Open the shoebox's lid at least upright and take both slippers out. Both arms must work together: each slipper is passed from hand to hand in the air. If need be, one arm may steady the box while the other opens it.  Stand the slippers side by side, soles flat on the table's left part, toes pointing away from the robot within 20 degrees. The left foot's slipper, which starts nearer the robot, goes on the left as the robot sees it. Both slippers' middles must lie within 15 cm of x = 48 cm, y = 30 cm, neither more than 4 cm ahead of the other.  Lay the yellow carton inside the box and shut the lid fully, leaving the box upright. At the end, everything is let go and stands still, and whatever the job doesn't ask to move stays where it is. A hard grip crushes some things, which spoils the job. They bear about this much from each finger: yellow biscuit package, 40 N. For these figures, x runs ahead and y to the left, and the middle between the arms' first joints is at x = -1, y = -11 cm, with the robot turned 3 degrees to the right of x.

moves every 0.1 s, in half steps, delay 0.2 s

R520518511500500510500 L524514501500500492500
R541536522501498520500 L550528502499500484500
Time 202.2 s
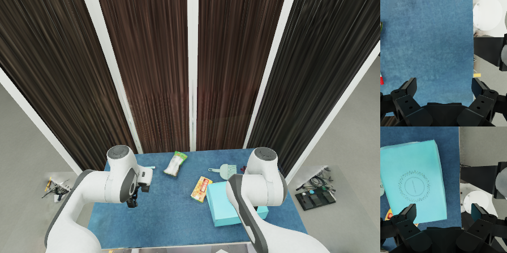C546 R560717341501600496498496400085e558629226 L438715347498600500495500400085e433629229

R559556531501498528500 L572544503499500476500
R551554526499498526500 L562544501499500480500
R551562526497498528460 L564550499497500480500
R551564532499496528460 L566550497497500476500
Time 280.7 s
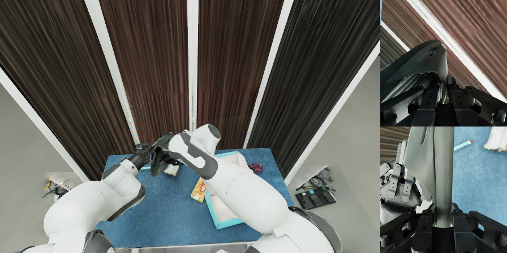C546 R464702383432573507572568488015e550623274 L453698408557506582442432545007e432621267

R496498492
R496498492
R496498492
R496498492
R496498492
R496498492
R496498492
R496498492
R496498492
R496498492
R496498492
R496498492500498498536
R496498490498498498536
R519478487498498498536
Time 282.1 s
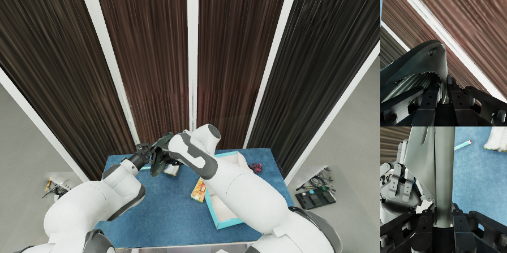C546 R464702383432573507572568488015e550623273 L453699408557506582442432545007e432621267

R544458492500502496527 L500496498
R572442501500506496518 L500494496
R588472504503514482509 L470508493502500502493
R596510502505522470500 L442522491502498506493
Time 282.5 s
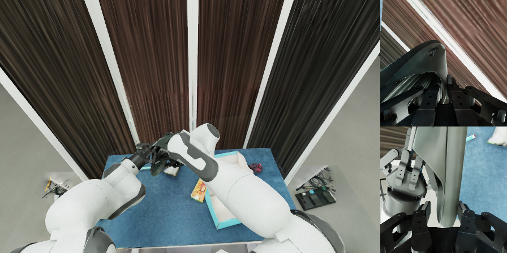C546 R462700379432573504572568490042e551622272 L453699409557507582443432546007e432621268

R582532502503522470500 L440526491502498506493
R570558499506524466500 L435534477503498516493
R564572503508526462500 L436542461505498526493
R558570509508524464500 L446536456505498528493
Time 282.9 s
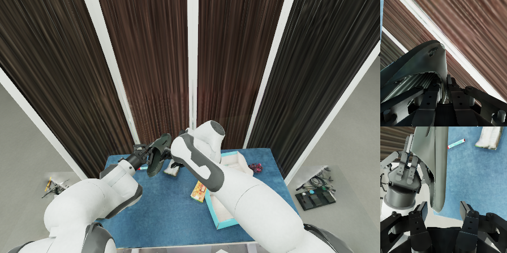C546 R470695376439579507578562488051e553621264 L448702410556508582444430545007e431621270

R560572507508526462534 L442540445505496532493
R564572509510528462534 L439544437504496536493
R561562513512526466531 L447536442503496532493
R560564511512526466522 L441536435502494534493
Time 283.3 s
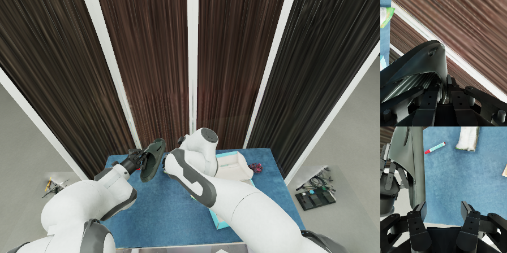C546 R474704373453587513586548483058e552622260 L440709406554514583455421542007e430621270

R560564509512526462513 L439536433504494538493
R556556510511524468500 L447528438504494534493
R556558508514524467500 L443532435504494536493
R556562508514526467500 L439536431504494538493
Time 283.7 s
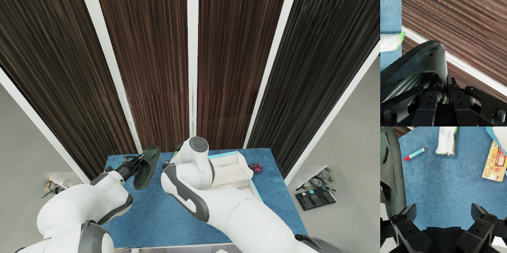C546 R479713370470594518591534477085e550622258 L432717401549521585469414540007e430621269

R553554512513522469500 L447532438504494534493
R550554510513522471500 L445540437505494532493
R548552512513522471500 L447546440505494532493
R546552512513522473500 L445554441505494532493
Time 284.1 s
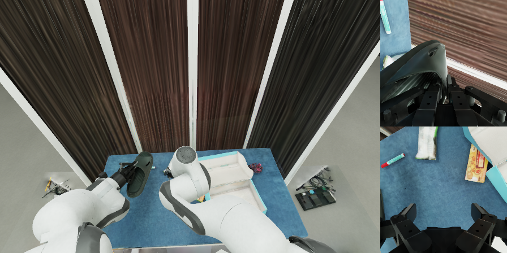C546 R483721367488597523593519470085e548622257 L424724395542527586484409537007e429621268

R544558510511522470500 L446566448503494528493
R544564508509522468500 L450578456503494524493
R538562508507520472500 L457572466501494518493
R534574508507518474500 L465578476503494512493
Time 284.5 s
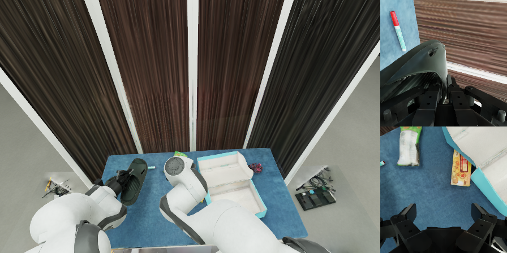C546 R488728365506596528593505462085e546622257 L417733388537532587498406535007e428622269

R532586509505518476500 L469582483504494506493
R528586511505516480500 L473576487504496504493
R517596513503512488500 L470584491
R509596516500510494500 L470582497
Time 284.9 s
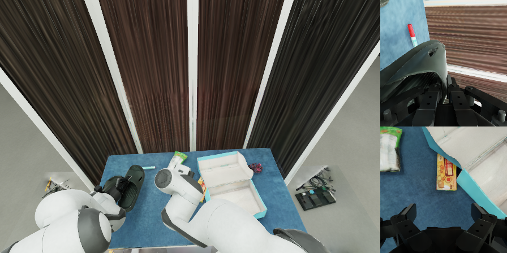C546 R492735363522593531590494456085e544623261 L413743385534534588505406535007e426622276

R505592516498508500500 L470576503502494498493
R501572518498506502500 L476556505502494498493
R497562520498504506500 L478548505
R495552522498504506500 L480538505
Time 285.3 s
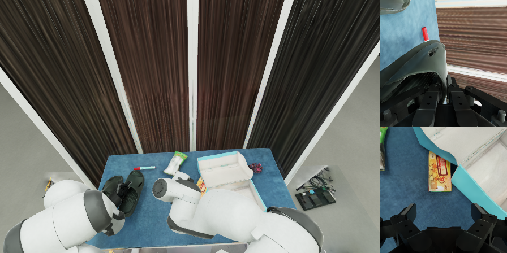C546 R495747362531590532587487452085e545623273 L411755383534535588506406535007e422626290

R495548524500504506500 L480532503504494498493
R495546524500504506500 L482526501504494498493
R497542522498504506500 L482522499502494498493
R497540522498504506500 L484518499
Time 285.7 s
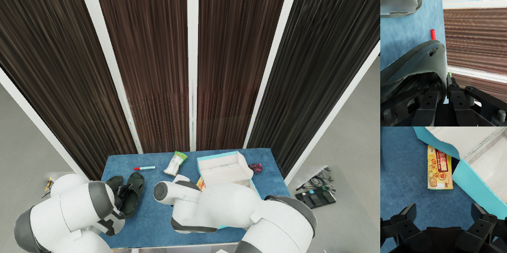C546 R496755362531590531587487452085e546625282 L410763384533535588506406535007e420630299

R495536520498502506500 L484514501
R495536520 L486512501504496498493
R495536518 L486512499504496498493
R493532518 L486508499504494498493
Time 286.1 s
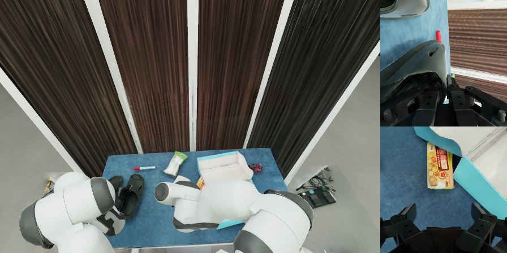C546 R496758362531590531587487452085e547626286 L409767384533535587507407535007e418633303

R493526518 L486502499502494498493
R491520518 L488496499502494496493
R493518518 L490490500504494496493
R493516518 L490490500504494496493
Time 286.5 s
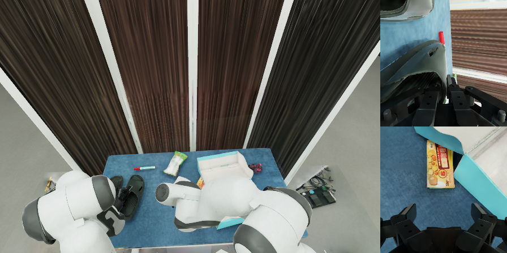C546 R496760362531590530587487452085e548627289 L408770384533535587507407535007e417634306

R495516518 L490490500504494496493
R495516514 L492492498
R496514510 L498494496
R494508506 L504496496
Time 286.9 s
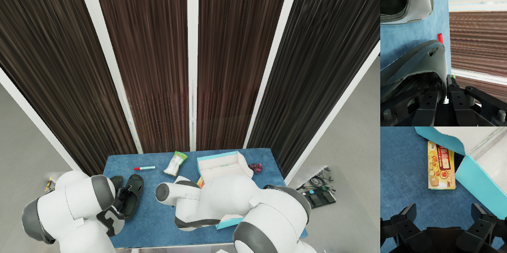C546 R496761364530590531586487451085e548627290 L407769384532534588506406534007e417635306

R494502502 L508498496
R496498500 L508498496
R498496498 L506498498
R500496498 L502496498
